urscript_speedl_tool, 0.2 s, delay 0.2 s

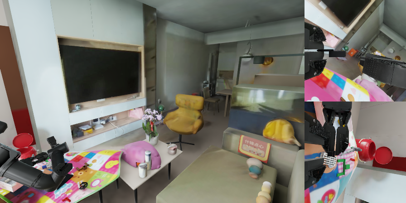R -916 761 1106, -74 47 49, 53 -4 84, 27. L -988 808 1150, 56 1 83, 56 74 -38, 4. Camera 1021, 0 24 97, 100 0 0

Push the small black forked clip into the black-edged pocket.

speedl(in_tool([0.003, 0.003, 0.019, 0.03, -0.03, 0.06]), a=5) # right
rq_move(175) # right
speedl(in_tool([0.009, -0.004, -0.002, 0.07, -0.03, -0.02]), a=5) # left
rq_move(255) # left
